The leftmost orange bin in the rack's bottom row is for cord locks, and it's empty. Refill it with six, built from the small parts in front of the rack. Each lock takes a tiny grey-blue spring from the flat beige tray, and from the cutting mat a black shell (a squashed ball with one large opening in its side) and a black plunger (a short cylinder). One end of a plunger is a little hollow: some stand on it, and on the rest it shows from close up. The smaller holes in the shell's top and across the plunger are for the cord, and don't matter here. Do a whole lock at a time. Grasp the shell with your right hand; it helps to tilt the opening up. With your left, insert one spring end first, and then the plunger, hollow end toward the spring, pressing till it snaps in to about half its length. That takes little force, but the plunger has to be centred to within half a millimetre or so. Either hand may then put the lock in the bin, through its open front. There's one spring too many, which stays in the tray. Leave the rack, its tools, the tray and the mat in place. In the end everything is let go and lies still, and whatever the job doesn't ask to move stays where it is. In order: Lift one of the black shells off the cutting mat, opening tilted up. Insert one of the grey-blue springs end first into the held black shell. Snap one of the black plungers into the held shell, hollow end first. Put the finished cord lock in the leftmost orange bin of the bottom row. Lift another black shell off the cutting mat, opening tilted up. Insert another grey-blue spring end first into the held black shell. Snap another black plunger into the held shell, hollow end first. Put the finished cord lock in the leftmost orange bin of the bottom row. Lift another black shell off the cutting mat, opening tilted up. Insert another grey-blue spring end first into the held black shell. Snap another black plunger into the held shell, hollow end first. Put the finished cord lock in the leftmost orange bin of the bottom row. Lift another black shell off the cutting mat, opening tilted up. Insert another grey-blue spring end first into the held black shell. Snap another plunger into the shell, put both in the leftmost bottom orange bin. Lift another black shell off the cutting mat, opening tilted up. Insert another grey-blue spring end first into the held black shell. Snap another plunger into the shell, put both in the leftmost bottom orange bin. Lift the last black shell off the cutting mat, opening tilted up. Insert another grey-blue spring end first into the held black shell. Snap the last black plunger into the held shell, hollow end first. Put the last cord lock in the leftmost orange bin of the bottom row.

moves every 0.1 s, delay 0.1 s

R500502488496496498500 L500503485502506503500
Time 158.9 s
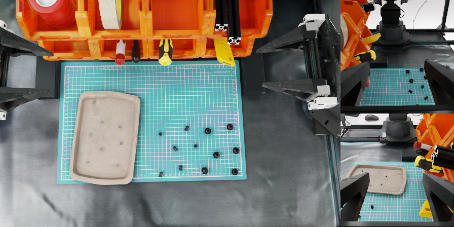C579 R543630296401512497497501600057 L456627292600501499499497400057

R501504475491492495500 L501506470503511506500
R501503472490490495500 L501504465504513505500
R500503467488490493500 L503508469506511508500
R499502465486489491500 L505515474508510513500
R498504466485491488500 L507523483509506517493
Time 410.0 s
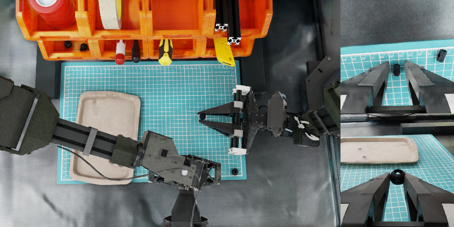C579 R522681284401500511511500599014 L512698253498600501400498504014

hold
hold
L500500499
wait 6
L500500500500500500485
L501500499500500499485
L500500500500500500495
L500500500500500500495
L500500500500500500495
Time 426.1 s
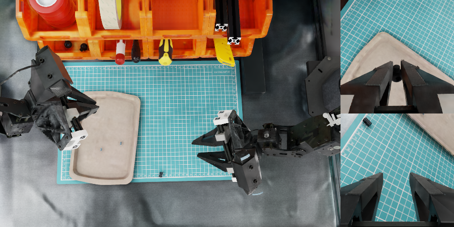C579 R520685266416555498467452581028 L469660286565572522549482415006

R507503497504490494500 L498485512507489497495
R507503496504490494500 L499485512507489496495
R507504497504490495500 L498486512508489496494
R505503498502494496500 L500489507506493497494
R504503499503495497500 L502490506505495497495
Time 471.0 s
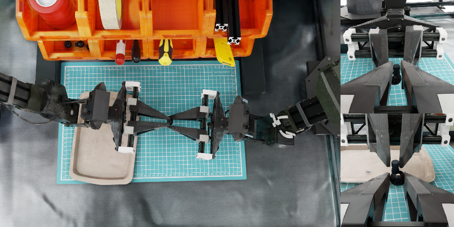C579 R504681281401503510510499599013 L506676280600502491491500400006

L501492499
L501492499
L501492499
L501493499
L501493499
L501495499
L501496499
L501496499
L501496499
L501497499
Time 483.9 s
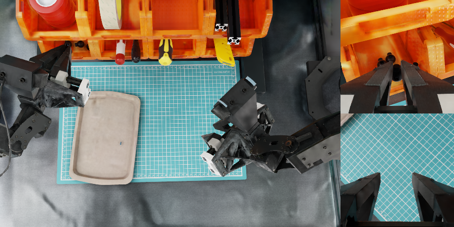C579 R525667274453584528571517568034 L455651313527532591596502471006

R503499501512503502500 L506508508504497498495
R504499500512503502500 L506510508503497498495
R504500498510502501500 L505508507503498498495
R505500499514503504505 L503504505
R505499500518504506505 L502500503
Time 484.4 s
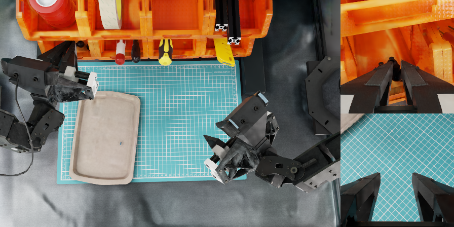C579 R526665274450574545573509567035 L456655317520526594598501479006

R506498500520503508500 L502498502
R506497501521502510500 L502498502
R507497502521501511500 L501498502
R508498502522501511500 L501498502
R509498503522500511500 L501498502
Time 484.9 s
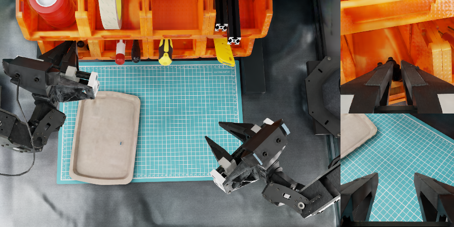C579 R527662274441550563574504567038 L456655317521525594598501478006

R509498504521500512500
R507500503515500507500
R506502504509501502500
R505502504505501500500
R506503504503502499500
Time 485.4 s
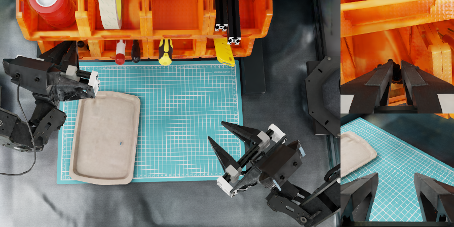C579 R528661273434529569573502568038 L456655318521525595598501479006

R505503504503502499500
R506504504503502499500
R504503503
R503502501
R502501501
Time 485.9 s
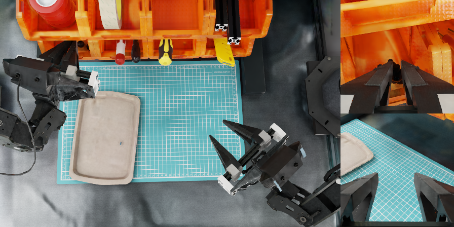C579 R529661274435528571574500567038 L456655318520524595598501479006

hold
hold
L500500500500500500514
L500500500500500500506
hold
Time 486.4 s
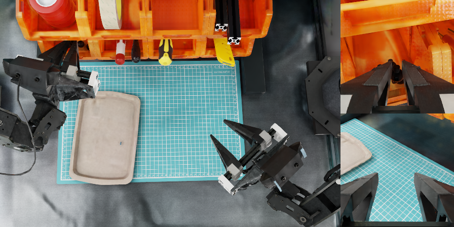C579 R529662274436528571574499567038 L456655318521524595598501479008

hold
hold
hold
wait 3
L499492492499502497500
L498484483497504494500
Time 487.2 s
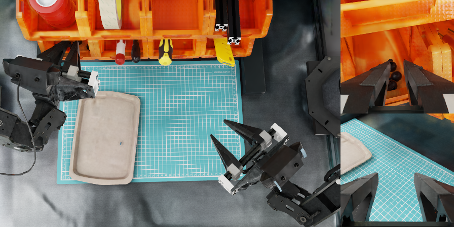C579 R529662274436528571574499567038 L456655318520524595598501479012

L498484471498503496510
L498490465499502499510
L499495467500501501506
L499498478
L499499483500500502509
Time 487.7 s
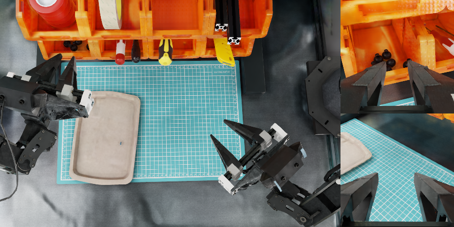C579 R529662274436528571574499567038 L455650307524524594597497476021

L500499484500499502509
L500499483500499502505
L500499484
L500499486500500502500
L501499487
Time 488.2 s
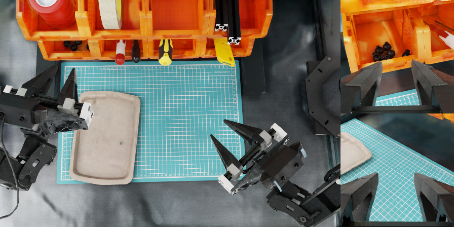C579 R529662274436528571574499567038 L455650302521524595598499478029

L500499488
L500499488
L500499489500500502500
L501500492
L501500495
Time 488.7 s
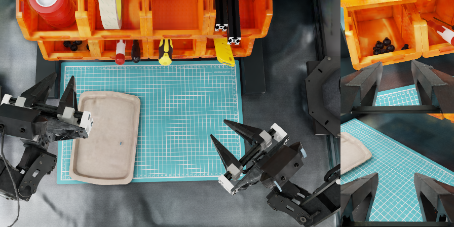C579 R529662274436528571574499567038 L455650298520524595598500479029

L501500496
L501500496
L500500497
L500499497
hold
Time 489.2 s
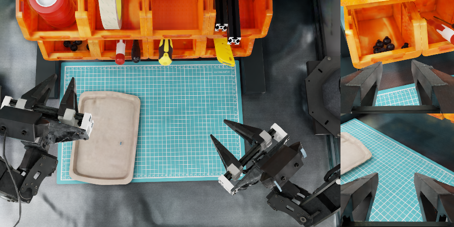C579 R529662274436528571574499567038 L455650297520524595598501479029

hold
hold
hold
hold
hold
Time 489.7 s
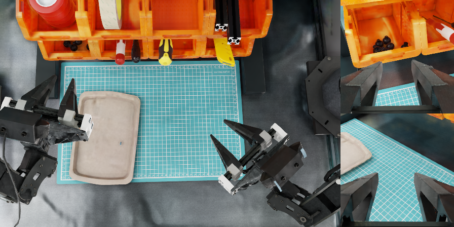C579 R529662274436528571574499567038 L455650297520524595598501479029

hold
hold
hold
hold
hold
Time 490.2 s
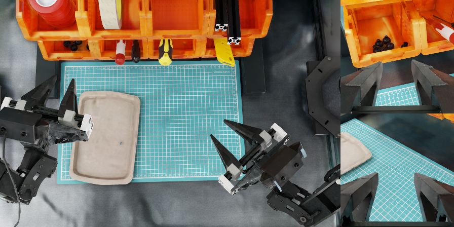C579 R529662274436528571574499567038 L455650297520524595598501479029

hold
hold
hold
hold
hold
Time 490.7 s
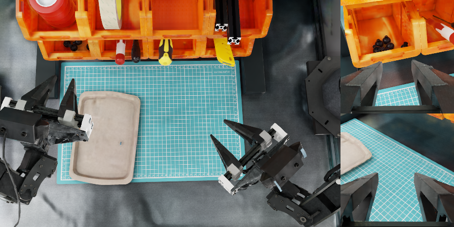C579 R529662274436528571574499567038 L455650297520524595598501479029

done
